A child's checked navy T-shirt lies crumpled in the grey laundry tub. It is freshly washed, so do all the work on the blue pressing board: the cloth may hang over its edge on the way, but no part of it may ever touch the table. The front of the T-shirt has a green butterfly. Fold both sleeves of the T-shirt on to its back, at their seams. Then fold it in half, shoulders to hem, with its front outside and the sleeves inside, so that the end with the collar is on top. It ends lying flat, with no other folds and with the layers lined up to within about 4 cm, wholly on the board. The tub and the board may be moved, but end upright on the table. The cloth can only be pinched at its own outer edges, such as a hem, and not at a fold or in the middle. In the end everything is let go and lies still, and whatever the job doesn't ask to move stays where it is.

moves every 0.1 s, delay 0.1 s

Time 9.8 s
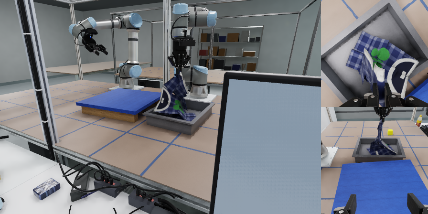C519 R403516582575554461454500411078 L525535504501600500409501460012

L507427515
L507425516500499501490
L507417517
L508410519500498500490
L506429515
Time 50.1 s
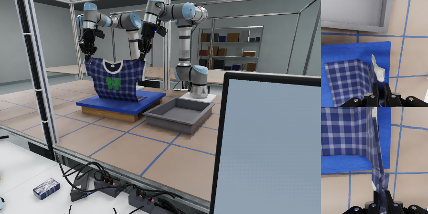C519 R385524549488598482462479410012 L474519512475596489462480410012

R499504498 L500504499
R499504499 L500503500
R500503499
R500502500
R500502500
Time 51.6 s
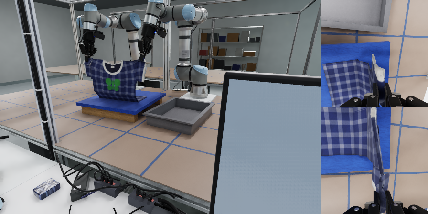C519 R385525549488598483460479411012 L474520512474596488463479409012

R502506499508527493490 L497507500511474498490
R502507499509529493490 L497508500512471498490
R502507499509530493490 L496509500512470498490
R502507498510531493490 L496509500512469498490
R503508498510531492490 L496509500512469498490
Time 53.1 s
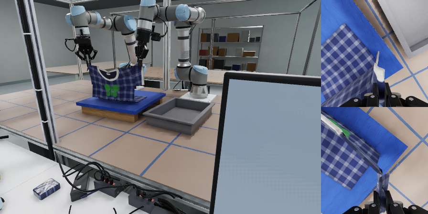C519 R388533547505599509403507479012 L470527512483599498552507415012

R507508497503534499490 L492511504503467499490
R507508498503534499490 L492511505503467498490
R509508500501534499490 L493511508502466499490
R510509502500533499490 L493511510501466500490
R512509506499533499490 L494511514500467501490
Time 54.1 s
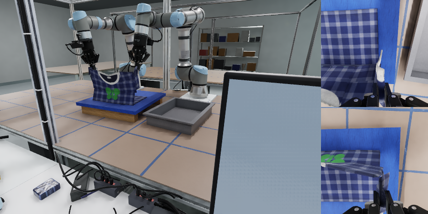C519 R394538548512599505410509542012 L466533518486599490593510465012

R511504512497522500490 L500507518498478502490
R512505513496524500490 L500507519498476502490
R511504511497521500490 L500506517498479502490
R512505512495523499490 L500507518497478504490
R513505512493524498490 L500508518496476505490
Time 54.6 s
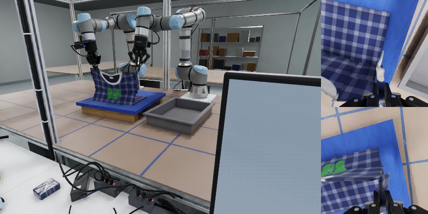C519 R397540551513599499422511562012 L466535523487598485599511487012

R510504510494519498490 L500507515497481505490
R510505511492521498490 L500508516496479506490
R510506511491523498490 L500508517496477507490
R509505509493519499490 L500507514496481506490
R509505510492521499490 L500508516496479507490
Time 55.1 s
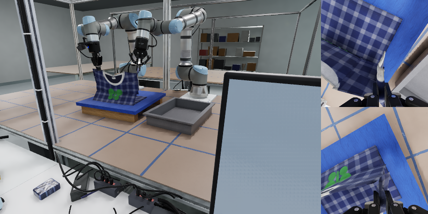C519 R400542555513599489438517577012 L466537528486597478598516508012

R510506511491523498490 L501509517495477508490
R508505510492519499490 L501508514496481506490
R509506511491521498490 L501509515495479507490
R509507511491523498490 L501510516495477507490
R508506509493519498490 L501508513496481506490
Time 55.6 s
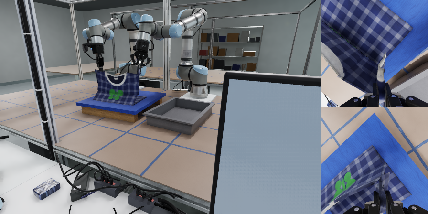C519 R403545558510597478456524587012 L467540532485594471593524528012

R508508510491520497490 L501510514496480508490
R509509511490520496490 L502511515495480510490
R508508510490517496490 L502510514496483510490
R508509510489518496490 L502512514495481511490
R508511511488520496490 L502513515495480512490
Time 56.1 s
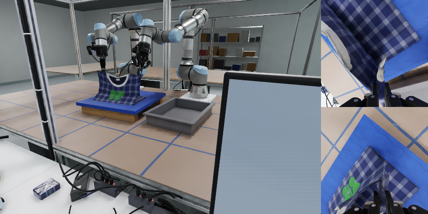C519 R406547561508594468476533591012 L467543537483591463583533545012

R507510510489518496490 L502512513496482511490
R507511510488519496490 L503513514495481511490
R507512511487520495490 L503514514495480512490
R506510510489517496490 L503513512496483511490
R506511510489514497490 L503514513495486510490
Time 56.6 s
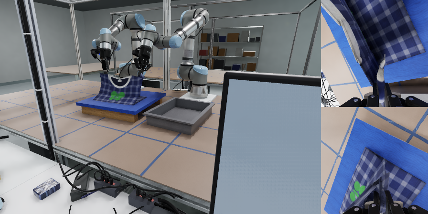C519 R408551564504590456495544590012 L468547540481587455568545558012

R506512511489510499490 L504516513494490508490
R505514511489507500490 L504517513492493507490
R505515512489505501490 L505518514492495506490
R505516512489504502490 L505520514491496506490
R504512509492503502490 L504516511493497504490
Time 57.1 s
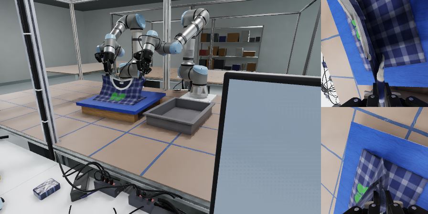C519 R409556567500584446505554584012 L469551544479582447557554562011

R504513509492502502490 L504516510493498504490
R504514509492501502490 L504517510493499504490
R504516509492501503490 L504518511492499504490
R504517510491500503490 L504520511491499504490
R504518510491500504490 L505520512491500504490
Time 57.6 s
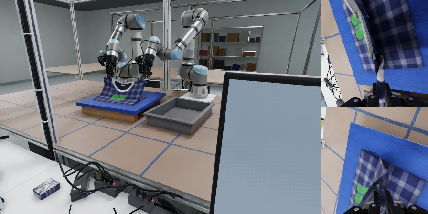C519 R411560570497579439505561579012 L470556547476577441553562558011

R504517509491500504490 L505520511492500504490
R504516509492500504490 L505519511492500503490
R503512507494500503490 L504514508494500502490
R503511506494500502490 L503513507495500502490
R502510505495500502490 L502513506495500502490
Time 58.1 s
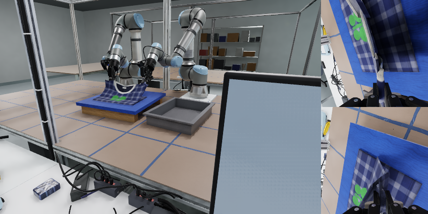C519 R412565572494573432503568573012 L472561550473571434551568553011

R502511504495500502490 L502513505495500502490
R502510504495500502490 L502513505495500502490
R501510503495500502490 L502512505495500502490
R501509503495500502490 L502511505496500502490
R501508503496500502490 L501510504496500502490
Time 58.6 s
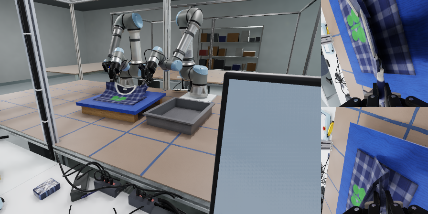C519 R412568574492570429502572570012 L472565552472567431549572549011

R501508503496500502490 L501510504496500501490
R501507502497500501490 L501509503497500501490
R501506502497500501490 L501508503497500501490
R501506502 L501508503
R501505502497500501490 L501507503
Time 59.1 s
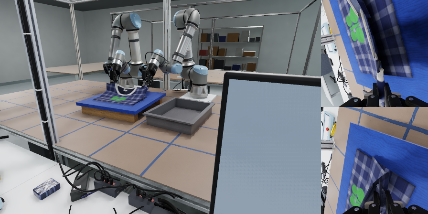C519 R413571574491567426501574567012 L473567553471563428548575546011

R501504501 L501506503498500501490
R501504501 L501506502
R500503501 L501505502
R500503501498500501490 L501505502498500500490
R500503501 L501505502
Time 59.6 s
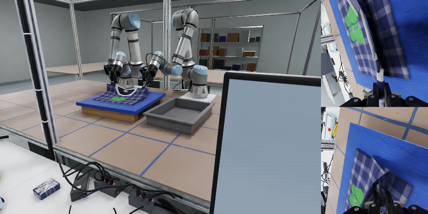C519 R413572575491565425500576565012 L473569553470562427547576545011

R500503501 L501505502498500500490
R500503501 L500505502
R500503501498500501490 L500505502498500501490
R500503501 L500505502
R500504501 L501505502
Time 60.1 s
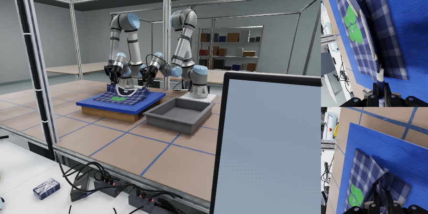C519 R413573575490564424500577564012 L473570554470560426547577544011

R500504501 L501505502498500501490
R500503501 L501504502
L500503501
L500502501
hold
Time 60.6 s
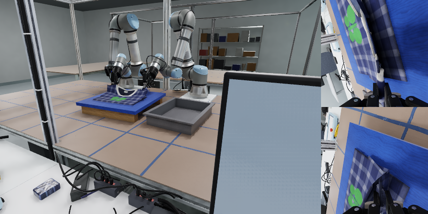C519 R413574575490563423499577563012 L473571554469559425546578543011

hold
hold
hold
hold
hold
R500499500499500500514 L500500500500500500514
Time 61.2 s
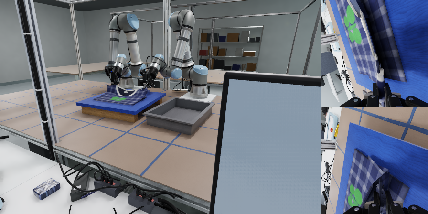C519 R413574575490563423499577563012 L473571554469559425546578542011

R500499500499500500512 L500500500500500500512
R501499500499500500512 L500500500500500500512
R501500500499500500512 L500500500500500500512
L500500500500500500505
hold
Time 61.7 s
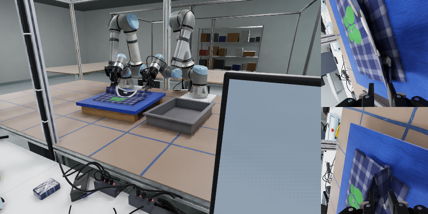C519 R413574575490562422499578563024 L473571554469559425546578542024

hold
hold
hold
hold
hold
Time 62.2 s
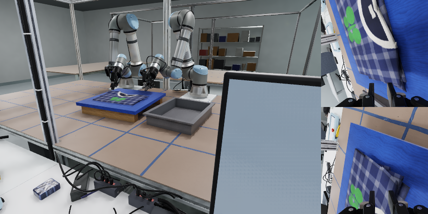C519 R413574575490562422499578562024 L473571554469559425546578542023

hold
R501488512507500497500 L505488512507500497500
R503475524513500495500 L510476523513500494500
R504462525519500492500 L510464525519500492500
R504454523523500491500 L509455522523500490500
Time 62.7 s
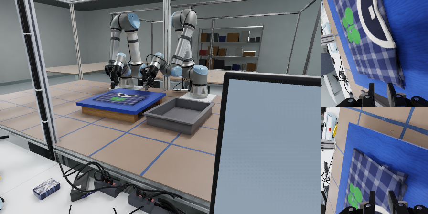C519 R413572577491566425501575566024 L474569556471563428548575546023

R504450518525500490500 L507450517525500490500
R504447514526500489500 L507448512526499489500
R503445512527500489500 L506446510527499489500
R503444511527500489500 L506445509527499489500
R503443510527500489500 L506444509527499489500
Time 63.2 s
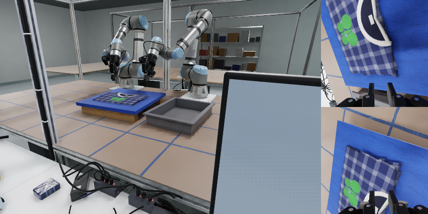C519 R414558582499583444507555583024 L475556561479582446555555562023

R503443510527500489500 L506444508527500489500
R503456508520500491500 L505457507521500492500
R502469506514500494500 L504469505514500495500
R501481504508500497500 L503482503508500497500
R500490502504500498500 L501490501504500499500
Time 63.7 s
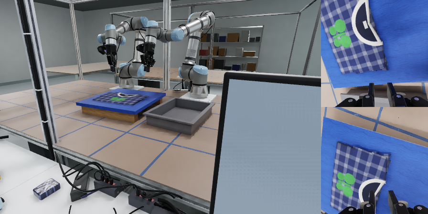C519 R415544584508594466512533594024 L477542563488594467560533573023

R500495501 L500495500
R500498500 L500497500
L500498500
hold
hold
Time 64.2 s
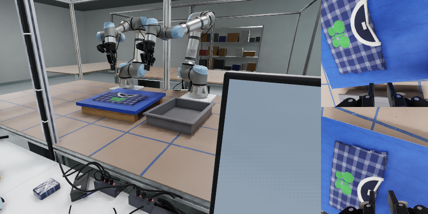C519 R415542585509594468512530594024 L477540563489595470560531574023

hold
hold
hold
hold
hold
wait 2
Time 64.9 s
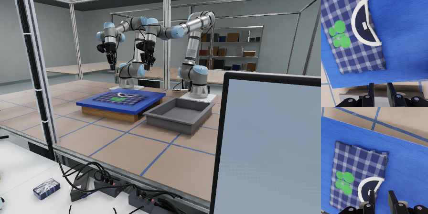C519 R415543585509594468512531594024 L477540563488595470560531574023

hold
hold
hold
hold
hold
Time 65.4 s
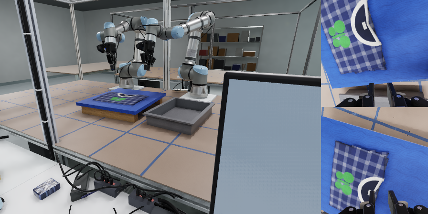C519 R415543585509594468512531594024 L477540563488595469560531574023

hold
hold
hold
hold
hold
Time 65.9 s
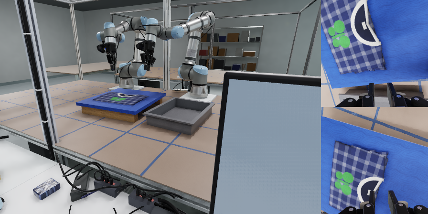C519 R415543585509594468512531594024 L477540563488595470560531574023

done
